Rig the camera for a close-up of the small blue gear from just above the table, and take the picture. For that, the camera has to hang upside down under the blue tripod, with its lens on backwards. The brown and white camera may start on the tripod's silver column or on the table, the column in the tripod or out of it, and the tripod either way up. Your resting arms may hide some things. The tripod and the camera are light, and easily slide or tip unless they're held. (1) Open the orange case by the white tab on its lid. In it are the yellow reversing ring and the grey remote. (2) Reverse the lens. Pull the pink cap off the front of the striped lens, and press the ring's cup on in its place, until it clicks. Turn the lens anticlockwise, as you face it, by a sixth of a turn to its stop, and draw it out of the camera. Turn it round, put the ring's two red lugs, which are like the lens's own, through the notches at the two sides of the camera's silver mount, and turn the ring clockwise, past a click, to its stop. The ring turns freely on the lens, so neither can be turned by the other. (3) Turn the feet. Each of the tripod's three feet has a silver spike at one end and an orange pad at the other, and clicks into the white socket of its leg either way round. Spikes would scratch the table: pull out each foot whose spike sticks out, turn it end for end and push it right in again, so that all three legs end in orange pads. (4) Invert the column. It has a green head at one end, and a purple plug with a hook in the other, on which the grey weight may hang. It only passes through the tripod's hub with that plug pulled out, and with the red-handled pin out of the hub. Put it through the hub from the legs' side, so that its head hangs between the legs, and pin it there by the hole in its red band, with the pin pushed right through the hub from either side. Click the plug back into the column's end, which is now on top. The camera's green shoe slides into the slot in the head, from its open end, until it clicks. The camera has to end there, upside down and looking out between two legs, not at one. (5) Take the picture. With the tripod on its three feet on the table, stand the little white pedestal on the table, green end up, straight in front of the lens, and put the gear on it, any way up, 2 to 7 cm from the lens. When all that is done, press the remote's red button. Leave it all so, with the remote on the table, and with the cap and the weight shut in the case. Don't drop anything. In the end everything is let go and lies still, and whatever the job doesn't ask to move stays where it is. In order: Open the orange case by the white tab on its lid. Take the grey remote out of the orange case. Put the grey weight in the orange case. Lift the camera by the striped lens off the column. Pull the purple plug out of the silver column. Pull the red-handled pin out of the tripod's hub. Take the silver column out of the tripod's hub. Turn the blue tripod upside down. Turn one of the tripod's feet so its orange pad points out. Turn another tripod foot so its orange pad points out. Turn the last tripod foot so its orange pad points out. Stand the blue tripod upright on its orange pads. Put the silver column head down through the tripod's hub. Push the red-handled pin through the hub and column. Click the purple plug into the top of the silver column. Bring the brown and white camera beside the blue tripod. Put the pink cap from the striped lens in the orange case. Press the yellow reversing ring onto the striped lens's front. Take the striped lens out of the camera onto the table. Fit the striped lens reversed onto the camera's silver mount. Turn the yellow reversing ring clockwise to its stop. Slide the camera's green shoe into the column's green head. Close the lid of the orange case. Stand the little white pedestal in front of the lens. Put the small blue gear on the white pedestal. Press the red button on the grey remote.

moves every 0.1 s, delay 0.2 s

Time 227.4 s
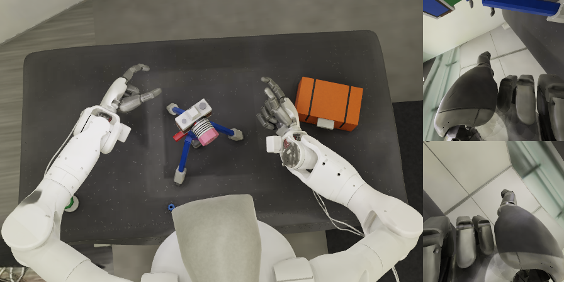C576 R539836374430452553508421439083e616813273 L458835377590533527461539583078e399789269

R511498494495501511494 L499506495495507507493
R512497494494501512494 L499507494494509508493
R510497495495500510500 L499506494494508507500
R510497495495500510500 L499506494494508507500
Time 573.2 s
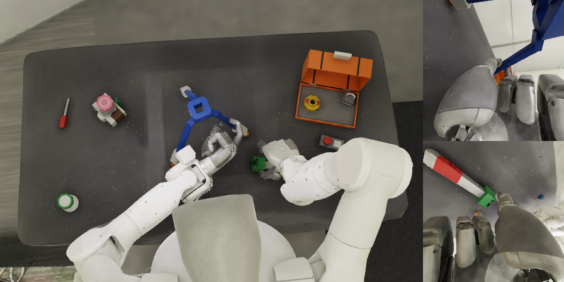C576 R541867328485599496499496400055e582745300 L512852356506497600590456493015e426834258

hold
hold
hold
hold
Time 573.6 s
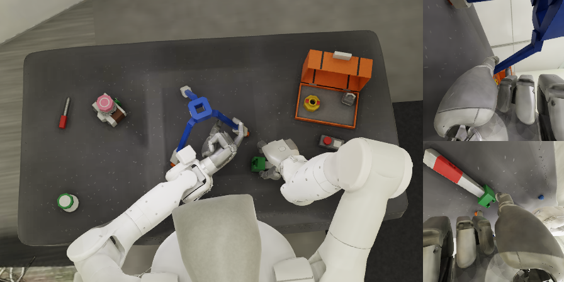C576 R541867328485599496499496400055e582745300 L512852356506497600590456493031e425834257

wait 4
R500500500500499500505 L499501494
R500500500501498500505 L499501488
R500500500 L499501486
R499500500500499500500 L499501490
L499501490
L499501487
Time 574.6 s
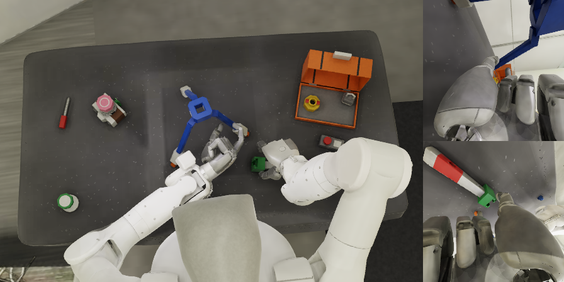C576 R541867328485599496501496400058e582745300 L512852351506497600590456493031e424834254

L498501486e497504486
L499501490e499505487
L500497492500503508500
L500491492500507515500
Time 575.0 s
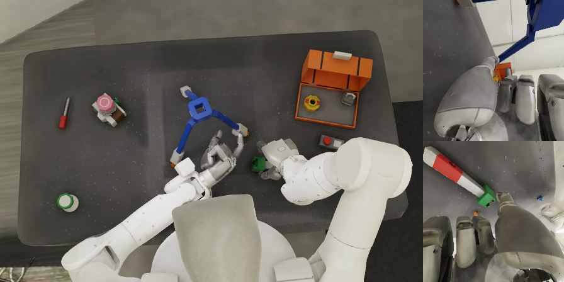C576 R541867328485599496501496400058e582745300 L512853346506497600590456493031e421834252

L498489492501508518500
L499489491501507518500
L499489491501507517500
L499490492501507517500
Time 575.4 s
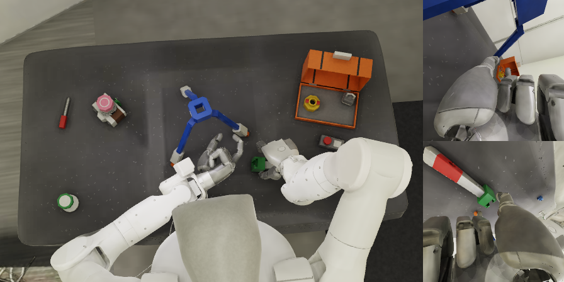C576 R541867328485599496501496400058e582745300 L512848342517500599596480483031e415829253

L499490492501507518500
L500489492501508518500
L499488492501508518500
L499488492501507517500
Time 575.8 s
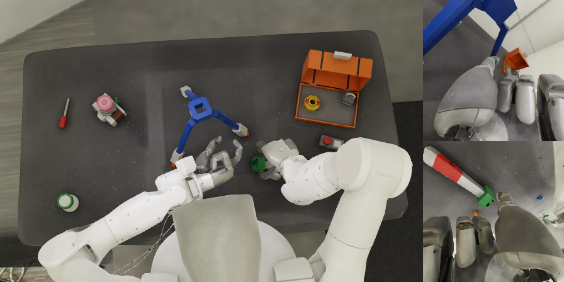C576 R541867328485599496501496400058e582745300 L512844338527505596596505472031e410823256

L499490492502508517505
L499490492502508517505
L497493493502510515500
L496497494503512513500
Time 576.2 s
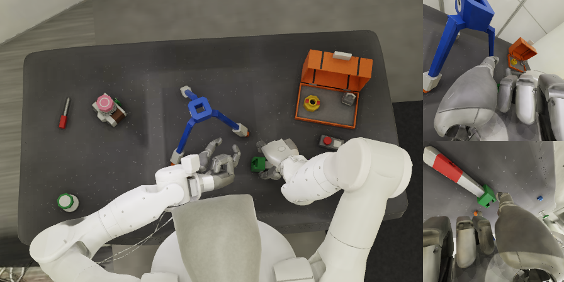C576 R541867328485599496501496400058e582745300 L512840335536511593587530462035e407816260

L493502496503513511500
L492504497504515510500e490480505
L491505497504516509500e490480505
L490505498504516509500
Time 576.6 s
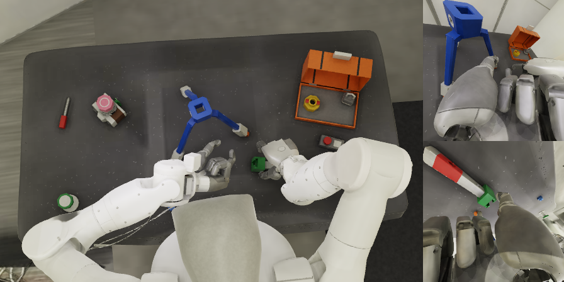C576 R541867328485599496501496400059e582745300 L510840332552515584571546447035e404810262

L490506497504516509500
L491506497504516509500
L491506497504516509500
L491506497504516508500e496475511
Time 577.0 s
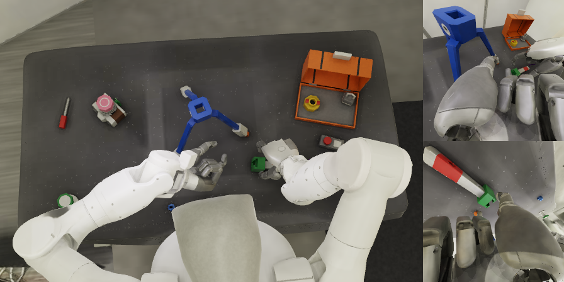C576 R541867328485599496501496400059e582745300 L506843331569518570550558436035e401803265

L491506497503516509500e497470514
L490503499504516509500
L491505498504517509500
L491506497504516509500
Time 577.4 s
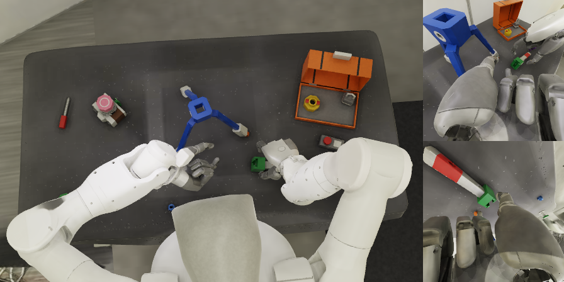C576 R541867328485599496501496400059e582745300 L502846329581525553525567430035e401794269

L492505497504516508500e505468515
L492505497504516508500e507464517
L491503499505517509500
Re505501499 L492505498504517509500
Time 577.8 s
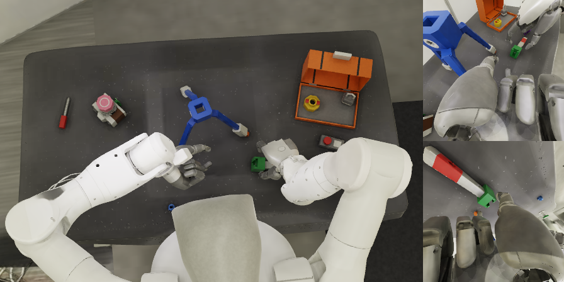C576 R541867328485599496501496400059e582745300 L498849328588534534499573431035e405780275

Re505501499 L491502500505516509500
L490503499505517510500
L490503499505517511500e594432515
L491504498507517511500
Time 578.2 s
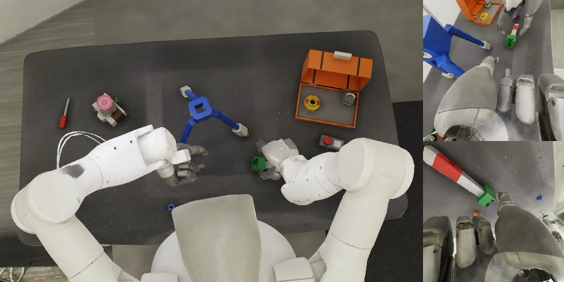C576 R541867328485599496501496400059e583745299 L494851326589543514474574439035e422753284

L496503498504510506500
Le518495501
Le514496500
hold
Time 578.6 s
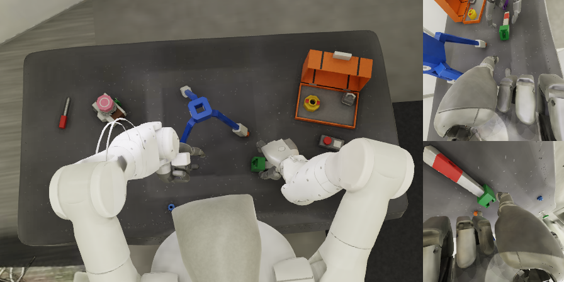C576 R541867328485599496501496400059e583745299 L492853325586551505459575448035e443739287

hold
hold
L497501500500504502500
R501500500501499500500 L495503500500508504500
L495503499500509505500
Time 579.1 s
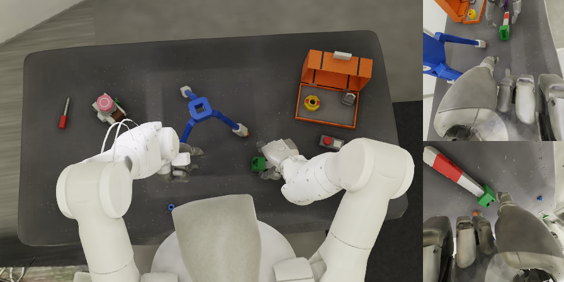C576 R541867328485599496501496400059e583745299 L491853326586552503457575449035e448738287

L496503498502508505500e527497499
L498502499501505503500
hold
hold
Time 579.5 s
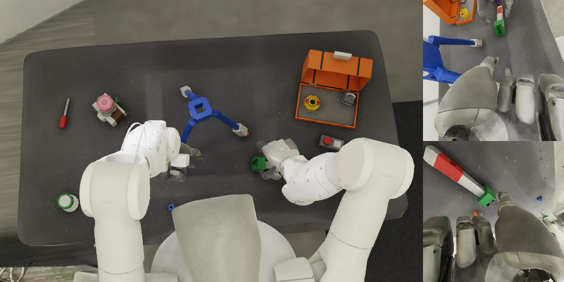C576 R541867328485599497502497400059e583745299 L490854325582557496447573456035e457737287

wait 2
L495500500500503501500
R499500500 L489501500501506503500
L488501501501507504500e510499499
R500499500499500500500 L488501501501507504500e513500499
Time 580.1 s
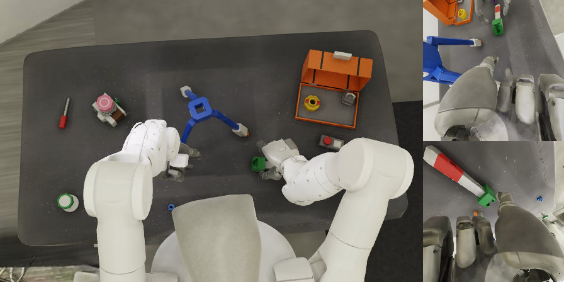C576 R541867328485599497502497400059e583745299 L488854325581558493444572460035e459737287

L487500502502506504500
L487500503502504503500
L487499504503503501500e474499501
L487499504503503501500e467499500
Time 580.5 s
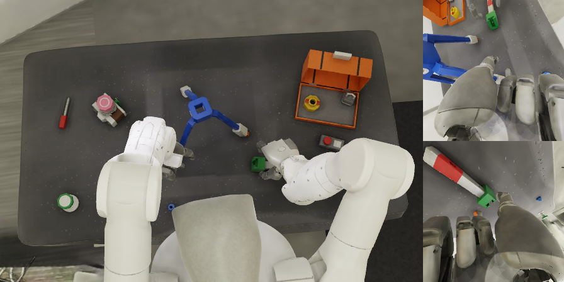C576 R541867327485599496502496400059e583745299 L482855326577563487437570466035e461737287

L486499505503502501500
L487500504503502502500
L487499504503502501500e484500499
L487499504503502501500e481500499
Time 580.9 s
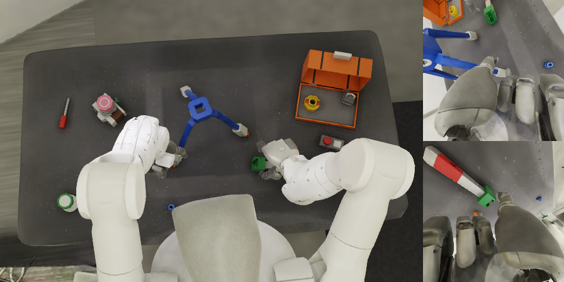C576 R541867328485599496502496400059e583745299 L476854327575565487434570472035e453736286

L487499504503502501500
L487499504503502501500
L487499504502502501500
L487499504502502501500
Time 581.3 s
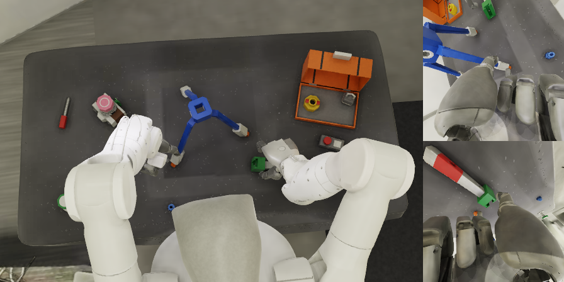C576 R541867328485599496502496400059e583745299 L471854329573567487432570477035e449736286

L486499504503502501500e491500498
L486499504503502501500e490499498
L487499505503502501500
L487499505503503501500
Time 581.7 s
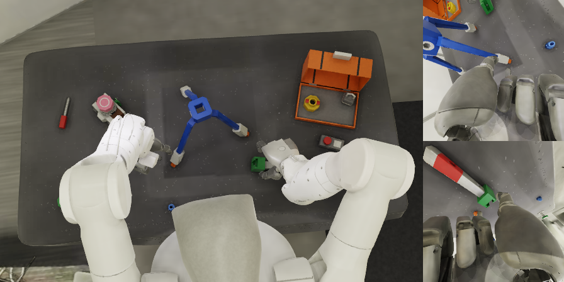C576 R541867328485599496502496400059e583745299 L465854330572569487430569482035e447736285

L487499504503502501500
L487499504503502501500
L486499504503502501500
L486499504503502501500
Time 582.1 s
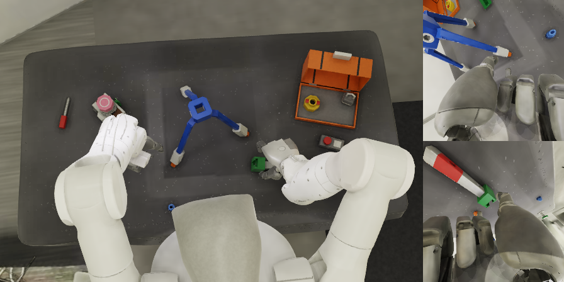C576 R541867328485599496502496400059e583745299 L459854332570570487428569487035e445736285

L487499504503502502500
L487499504503502502500
L487499504503502501500
L487499504503503501500
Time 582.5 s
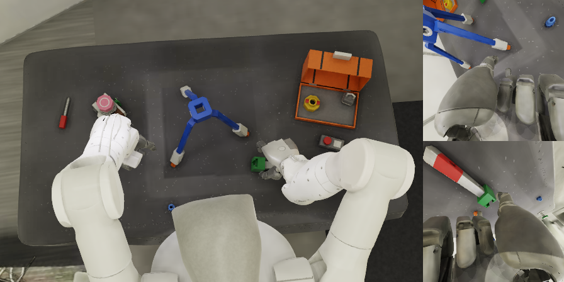C576 R541867328485599496502496400059e583745299 L453853333567573488426567492035e443735284

L487499504503503501500
L487499504502502501500
L486499504502502501500
L486499504503502501500
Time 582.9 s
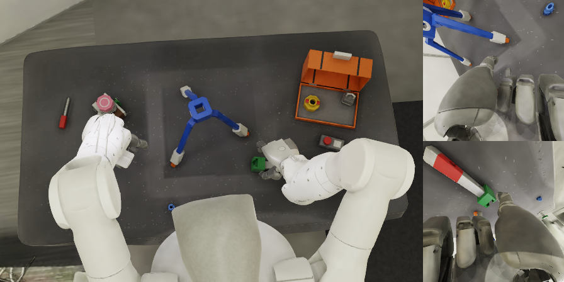C576 R541867328485599496502496400059e583745299 L448853335566574488425566498035e442735284

L487499504503502501500
L487499504503502501500
L487499504503502501500
L487499504503502501500
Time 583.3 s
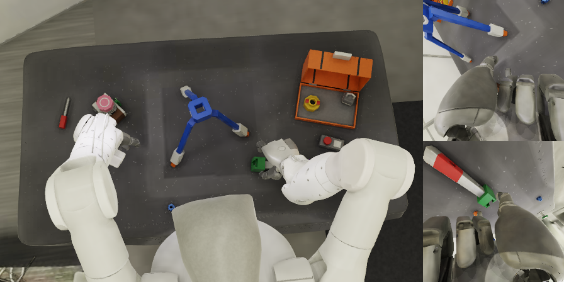C576 R541867328485599496502496400059e583745299 L442853337564576489424565503035e440736284

L487499504503502501500
L487499504503502501500
L486500504502503501500
L486500504502503501500
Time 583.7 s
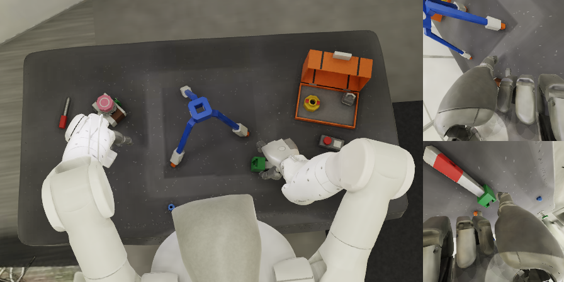C576 R541867328485599496502496400059e583745299 L436852338562578490423563508035e438736284

L487499503503502501500
L487499503503502501500
L487499504503502501500
L487500504503502501500
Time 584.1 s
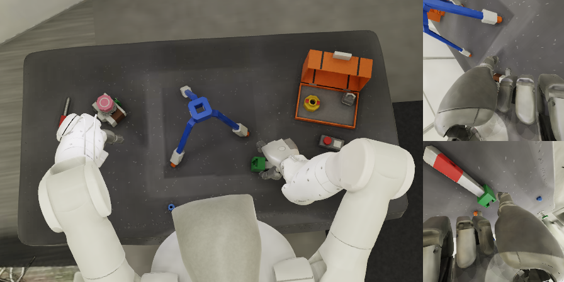C576 R541867328485599496502496400059e583745299 L430852340560579490422561513035e436737283

L487499504503502501500
L487499504503502501500
L486499504502502501500
L486500503502502501500
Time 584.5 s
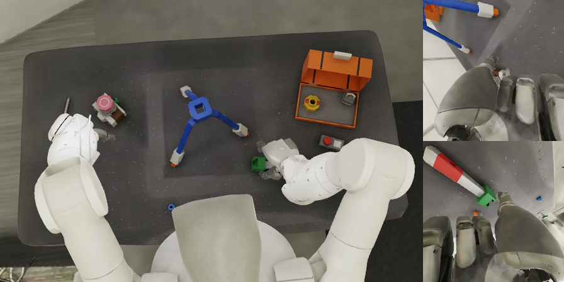C576 R541867328485599496502496400059e583745299 L425852341559581492421559518035e435738283

L487500503503503501500
L487499504503503501500
L487499504503502501500
L487501504503501501500
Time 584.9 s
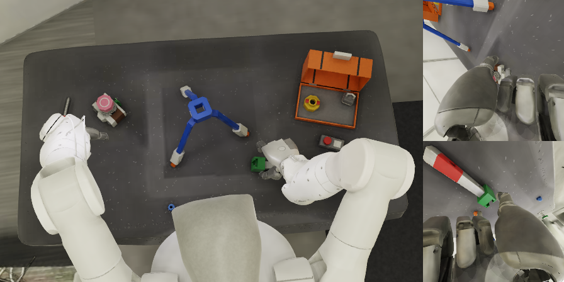C576 R541867328485599496502496400059e583745299 L419851343557582493421557524035e432739283

L486501504503501502500
L486501504504501502500
L487501504504501502500
L486502504503501502500
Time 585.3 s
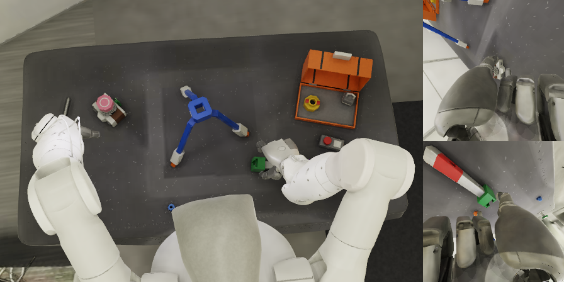C576 R541867328485599496502496400059e583745299 L413851344555584495420554528035e431740283

L486502504503501502500
L489501503503501502500
L489503504504500503500
L488506505505499504500
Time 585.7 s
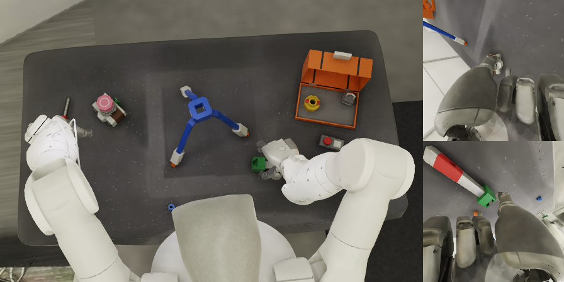C576 R541867328485599496502496400059e583745299 L408852346552585498419550531035e429742284

L488507504505498504500
L489506504506498504500e492504498
L489506504506498503500e492504498
L489507504505497504500
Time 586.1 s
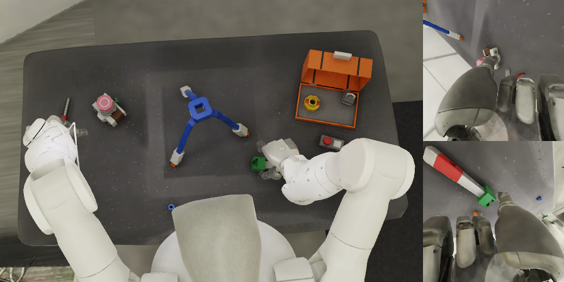C576 R541867328485599496502496400059e583745299 L403855348547588506416542533035e428744284

L490509504506496505500
L491509504506496505500
L490509504506496504500
L492507504505497503500
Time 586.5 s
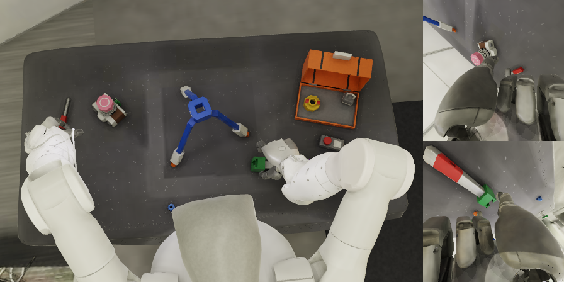C576 R541867328485599496502496400059e583745299 L398858349540590515411534532035e426746284

L492508503505497504500
L491508504506497505500
L491509504506496504500
L491509504506496504500
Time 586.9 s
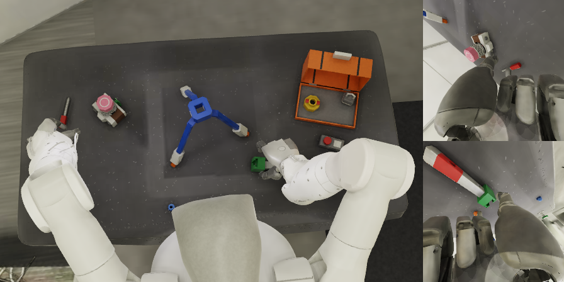C576 R541867328485599496502496400059e583745299 L394861351533591524408526530035e425749285

L492508503504497504500
L493507503504497504500
L492507504505497504500
L492507503505497503500
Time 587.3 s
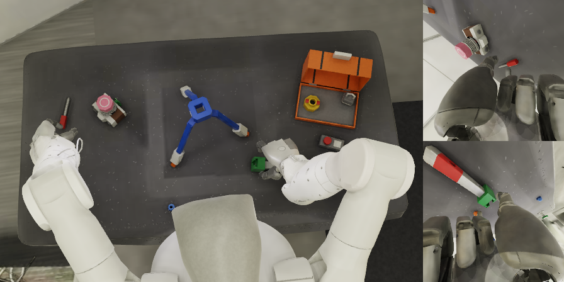C576 R541867328485599496502496400059e583745299 L391865352526591532405518527035e424753287

L493507503504497503500
L494506503504497503500
L494505502504498503500
L495504501503499502500
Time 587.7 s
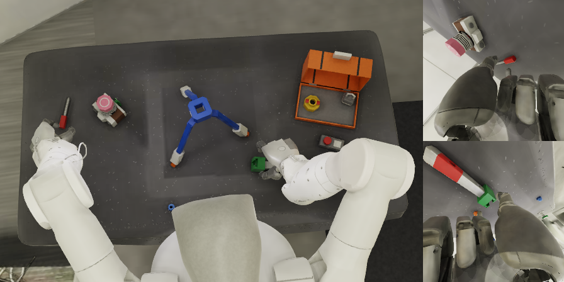C576 R541867328485599496502496400059e583745299 L388867354521590539404512524035e423757287

L496504502502498502500
L496504502503498502500
L496504502503499502500
L496503501502499502500
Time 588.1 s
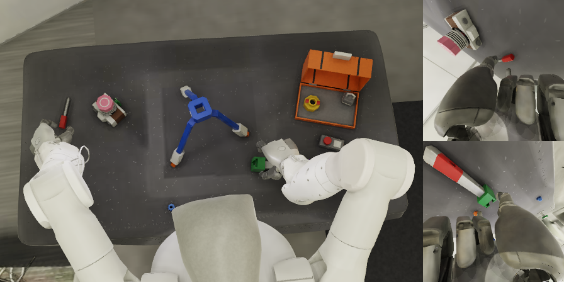C576 R541867328485599496502496400059e583745299 L386869355517589543403508522035e422760288

L497502501502498502500
L497502502
L497503502502499501500
L497503501
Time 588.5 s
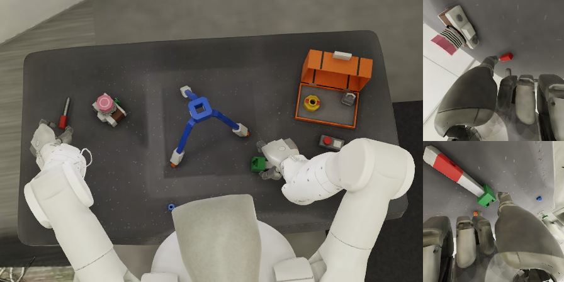C576 R541867328485599496502496400059e583745299 L385870355514588546402505520035e421762288

L497502500502499501500
L498502501
L498502501501499502500
L497502501502499502500
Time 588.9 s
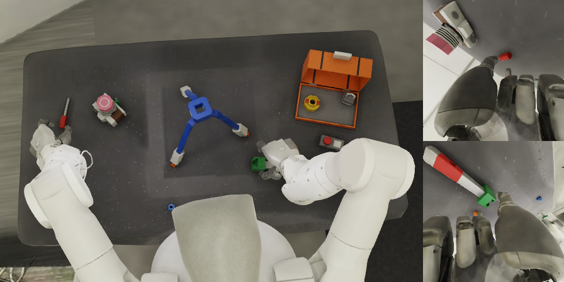C576 R541867328485599496502496400059e583745299 L384872356512587548402503520035e421764288

L497502501e496505498
L497502501502498501500
L497502501502498501500
L498502501
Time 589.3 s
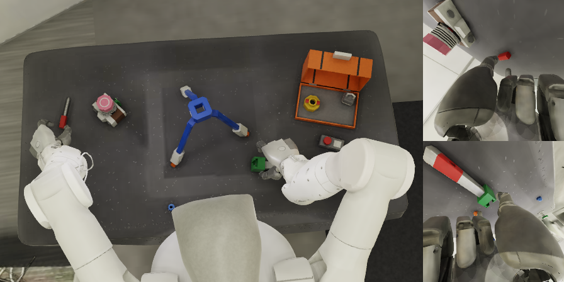C576 R541867328485599496502496400059e583745299 L383872356510586550402500518035e420766288

hold
hold
hold
hold
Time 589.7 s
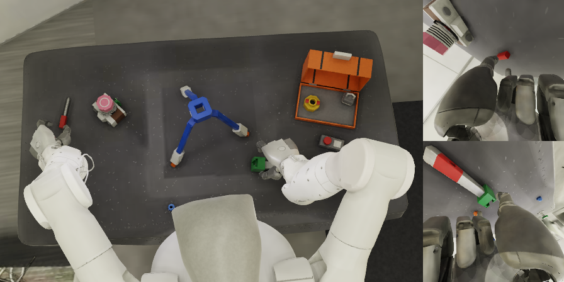C576 R541867328485599496502496400059e583746300 L382873356509586551402500517035e420767288

R500505500 L499503502500500501500
R499508499 L499507504
R499509499 L500508504
R500508500 L500507503500499500500
R500508499 L500506503
R499507499 L500505503
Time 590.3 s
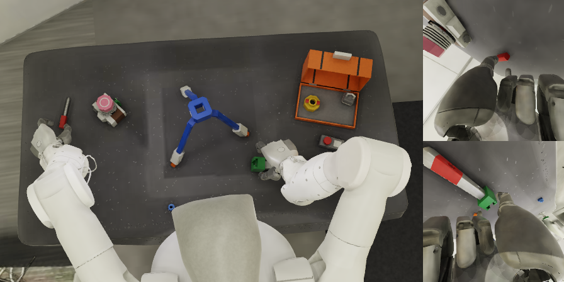C576 R541871328485599496502496400059e582748301 L382876358508585551401499517035e420770289

R499506500 L501505502
R500505500 L501505502
R500505499500501500500 L500504502
R500504499 L500504502500499501500
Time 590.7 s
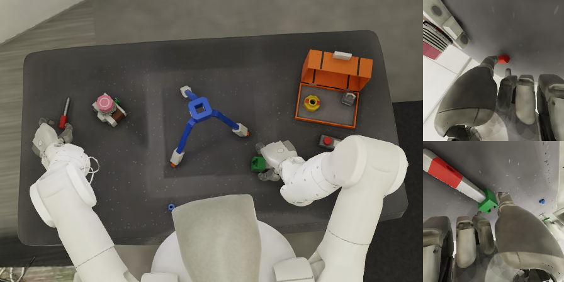C576 R541873327485599496502496400059e581750302 L382877359508585551401499517035e421772290

R500503500 L500503501
R500503500 L500502501
R499503500 L500502501
R499503500 L500503501
